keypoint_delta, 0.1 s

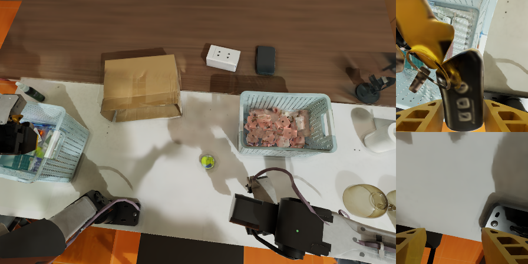R 146 620 -37, 1 100 -1, 98 -1 19, 49. L -437 468 135, -11 98 14, 99 11 1, 32. Camera 719, -4 95 32, 100 4 0

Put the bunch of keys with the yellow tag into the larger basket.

R500500500495500499504500501 L460501513472499486535506490
